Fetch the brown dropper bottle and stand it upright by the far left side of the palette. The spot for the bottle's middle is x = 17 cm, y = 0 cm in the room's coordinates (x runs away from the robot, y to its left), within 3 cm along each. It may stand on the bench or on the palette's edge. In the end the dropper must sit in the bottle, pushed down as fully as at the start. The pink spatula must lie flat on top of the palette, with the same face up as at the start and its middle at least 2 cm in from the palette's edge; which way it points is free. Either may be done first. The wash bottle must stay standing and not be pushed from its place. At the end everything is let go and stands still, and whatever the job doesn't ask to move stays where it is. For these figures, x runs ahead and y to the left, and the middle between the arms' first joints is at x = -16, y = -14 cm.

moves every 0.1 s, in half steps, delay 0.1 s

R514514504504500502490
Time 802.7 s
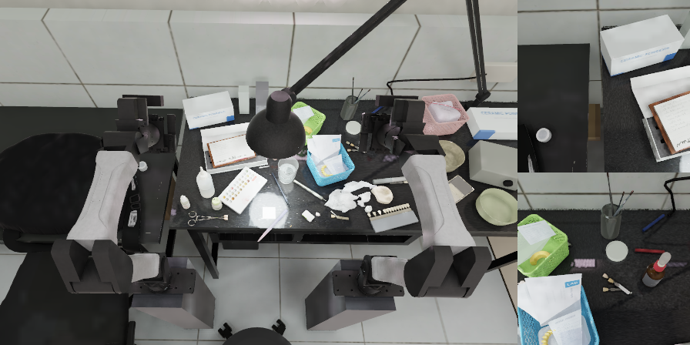C559 R580677383501566575600498500074 L429679380498570571600503500074

R527530506508500503490
R542558503511500504500
R551588495507498502500
R536584490
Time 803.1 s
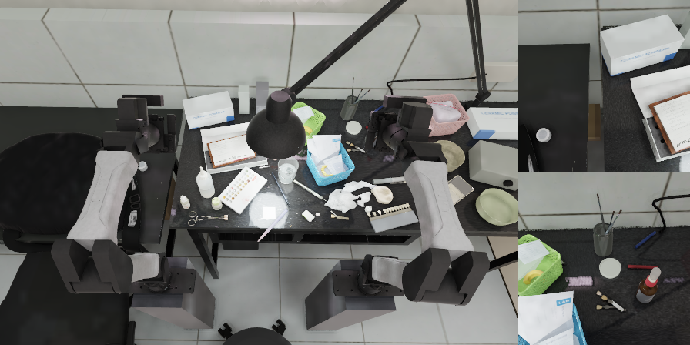C559 R587679387503556583600500496064 L429679380498570571600503500074

R533584490498492501500
R539580496506492500500
R549588495508492501500
R547598490506492500500
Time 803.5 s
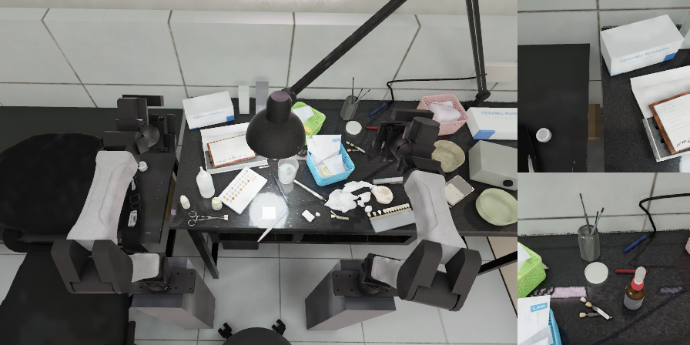C559 R595688389503548587600500496064 L429679380498570571600503500074

R540598491504490502500
R533596492501490502500
R522596489495492504500
R515590487494492505500
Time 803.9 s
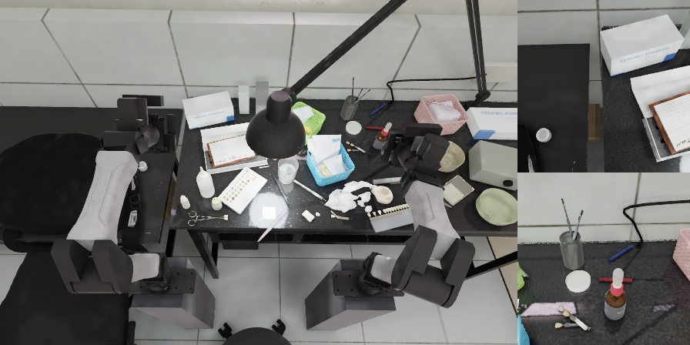C559 R604695391503539592600499497064 L429679380498570571600503500074

R512578489494494505500
R511572488493494504500
R508570485491494505500
R507566483491496505500
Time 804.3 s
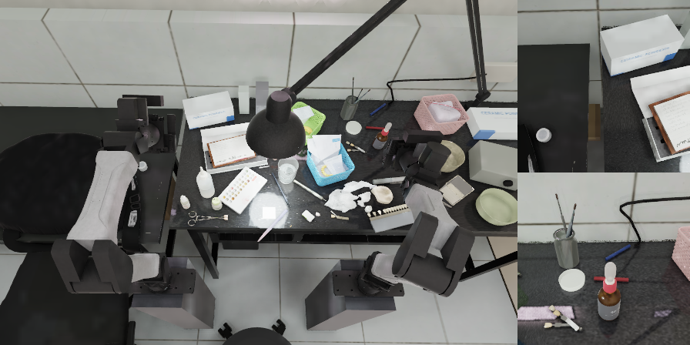C559 R607699392502535594600499498064 L429679380498570571600503500074

R504562483491496505500
R502562485491496505500
R505562485491498505500
R504562483490498504500
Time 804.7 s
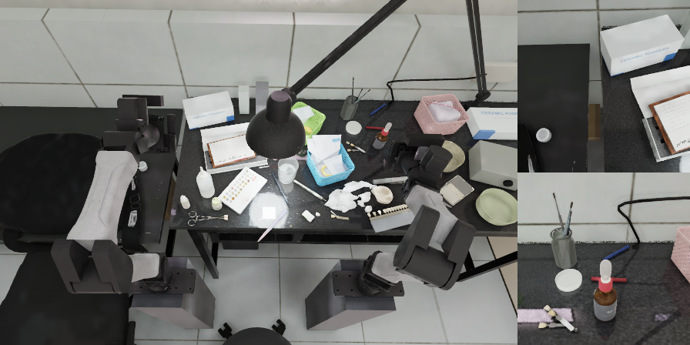C559 R609701393501533594600499499064 L429679380498570571600503500074

R500558482488498505500
R497552481488498505500
R496546483488498505500
R496546483488498505500
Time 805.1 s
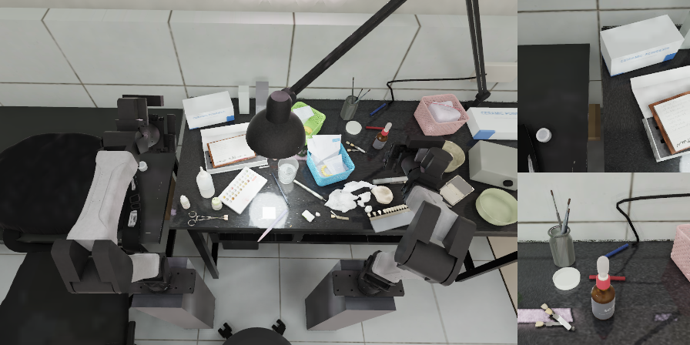C559 R609703393501533594600499499064 L429679380498570571600503500074

R496546483490498504500
R497540484490500504500
R496524490494500502500
R500506497
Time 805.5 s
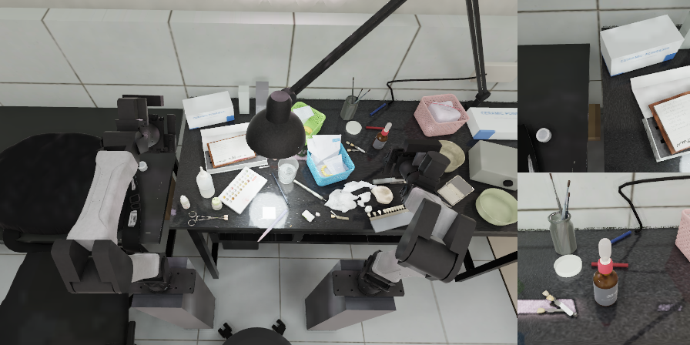C559 R608708391500537593600501500064 L429679380498570571600503500074

hold
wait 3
R500508516
R501514534
R500520558
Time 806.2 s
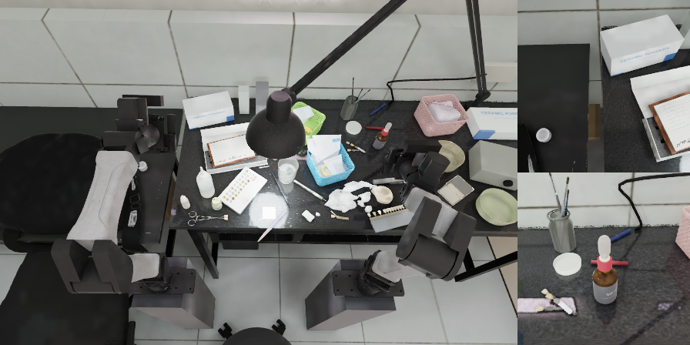C559 R609711391499538592600502500064 L429679380498570571600503500074

R503510580
R503498598507502496500
R506494604507504496500
R504496590506504498500
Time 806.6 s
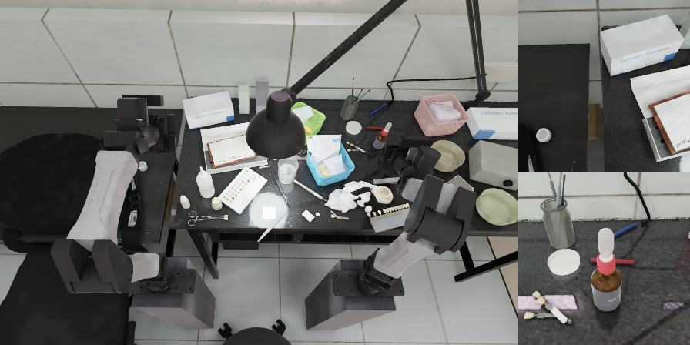C559 R609717403497540592600501502064 L429679380498570571600503500074

R503500585507506499500
R503498580507506499500
R500498577506506500500
R500490555506504500500
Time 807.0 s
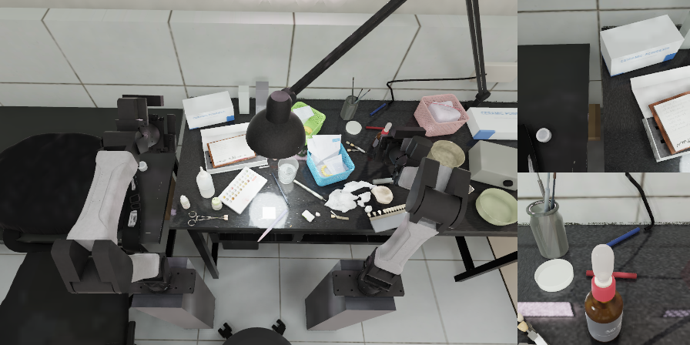C559 R609722413498541591600501502064 L429679380498570571600503500074

R501488550507504499500
R501486550507504499500
R499490551507504499500
R495490546506504500500
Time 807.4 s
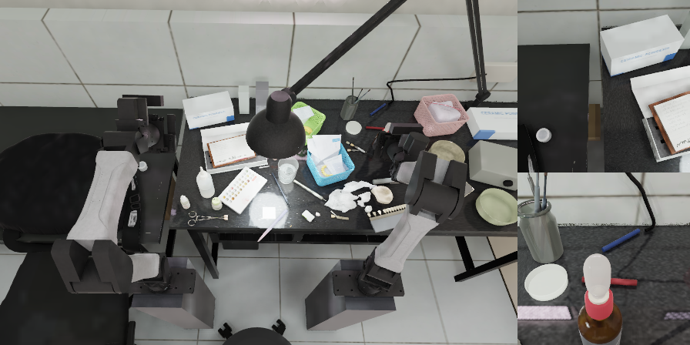C559 R610724417499540592600501501064 L429679380498570571600503500074

R496488541506504500500
R496486541507504502500
R496488538507502502500
R494488539506502500500
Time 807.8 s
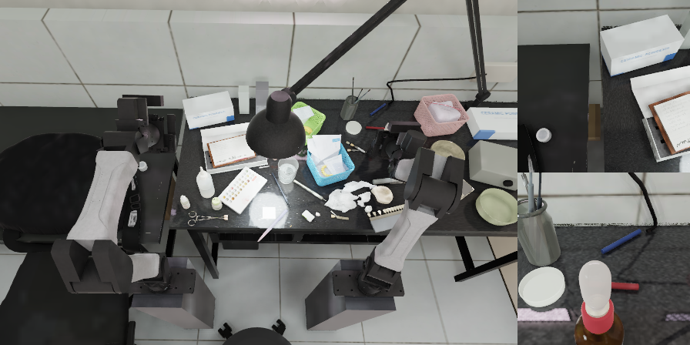C559 R610726420499540592600501501064 L429679380498570571600503500074

R493488538506502500500
R493484535507502499500
R494482529507502499500
R495480525506504500500
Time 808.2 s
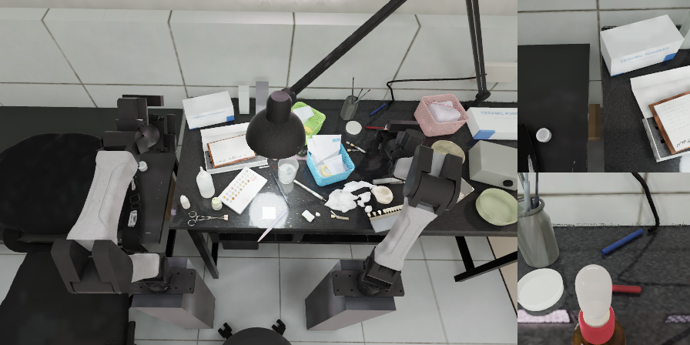C559 R610727421499540591600501501064 L429679380498570571600503500074

R495478525506502500500
R495478525506502500500
R494478527506502500500
R495484518
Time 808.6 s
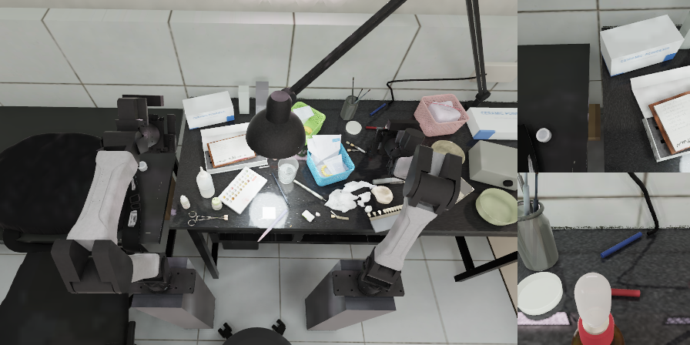C559 R610725424499538592600500501064 L429679380498570571600503500074

R497494508
hold
hold
hold
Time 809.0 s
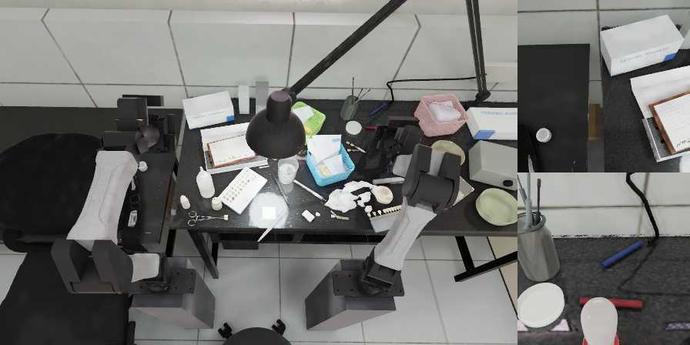C559 R609724425500538593600501500064 L429679380498570571600503500074

hold
hold
R500500500500500500460
R500500500500500500460
R500500500500500500460
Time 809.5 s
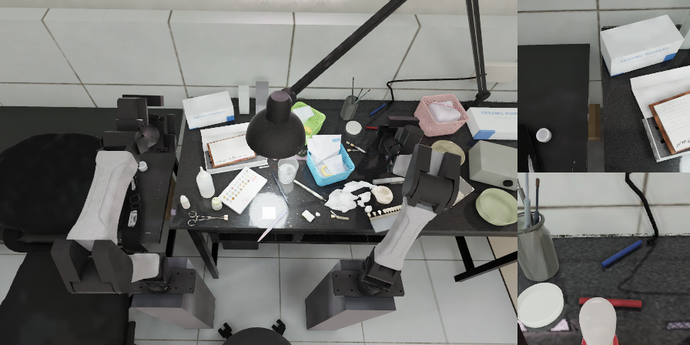C559 R609724425500538592600501500036 L429679380498570571600503500074

R500500500500500500465
R500500500502500499465
R500502500500500500465
R500490500
